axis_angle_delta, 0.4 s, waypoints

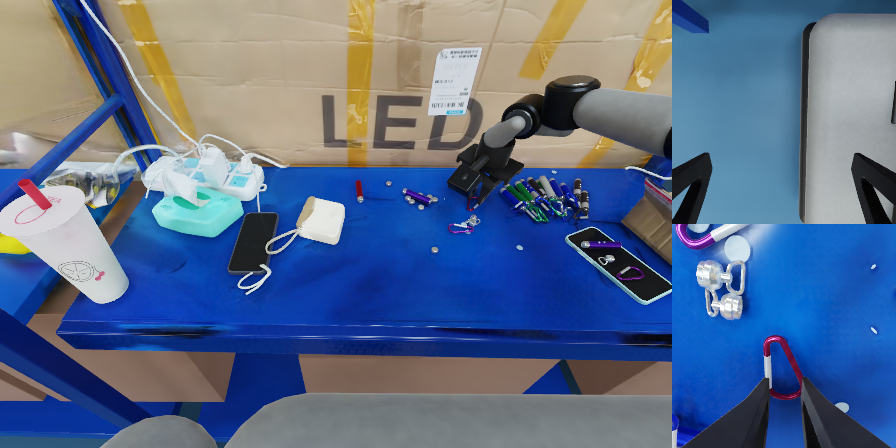R 581 -216 12, 1 -1 -100, 73 69 0, 19. L 73 287 -375, 28 -1 -96, 0 -100 1, 89. Base. Camera 65 59 459, 70 2 -71, 1 -100 -1

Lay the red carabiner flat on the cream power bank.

right position: -0.3 0.3 0.2; rotation: 0.30 0.74 0.60 0.7; gripper: 1.4
left position: 0.0 0.0 0.0; gripper: 8.9
base: 0.0 0.0 0.0
